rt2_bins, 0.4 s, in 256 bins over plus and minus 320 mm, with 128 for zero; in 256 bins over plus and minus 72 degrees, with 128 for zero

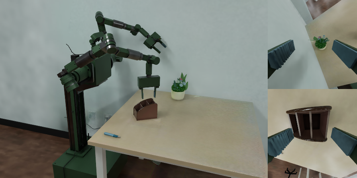R 476 -79 164, 1 1 -100, 84 55 1, 86. L 455 370 431, 78 1 -63, -31 -86 -40, 86. Camera 946 -1674 827, -32 88 -34, 94 34 0

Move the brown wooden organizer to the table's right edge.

0 128 129 127 128 128 129 0 128 128 128 128 128 128 1
